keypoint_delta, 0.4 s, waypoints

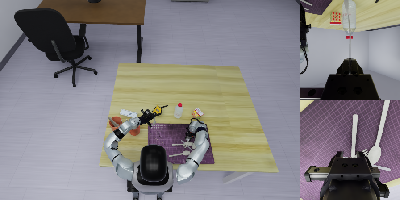R 292 1137 476, -4 100 -1, 85 3 -53, 29. L 45 965 552, 79 31 52, -55 0 83, 1. Camera 1184, 1 82 57, 100 -1 0

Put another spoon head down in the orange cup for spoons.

R505500500504503500511500495 L500500500502501496497501504
